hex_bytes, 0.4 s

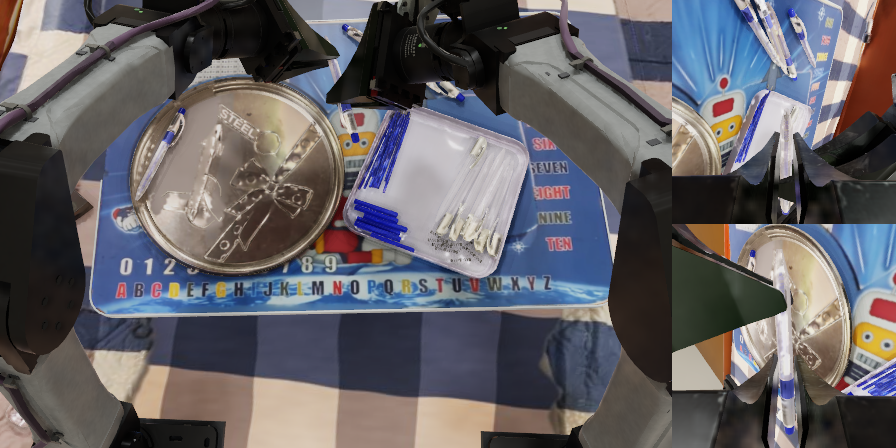R -3 615 350, -74 61 30, 66 74 12, 12. L -24 609 400, 66 60 46, 60 -78 16, 10. Camera 733, -1 95 30, 100 2 0

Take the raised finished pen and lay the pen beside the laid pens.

7FD802803800800800EAB7F17EA80B8107F17F2FFF
